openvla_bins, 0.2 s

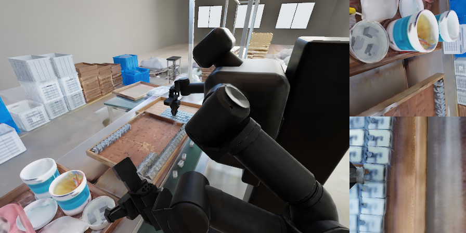R -3 -21 1320, 0 87 50, -88 -23 41, 6. L -171 265 536, -62 27 74, 62 -40 67, 107. Camera 698, 0 -87 -50

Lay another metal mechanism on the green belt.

128 125 129 128 128 128 0 128 128 128 128 128 128 255
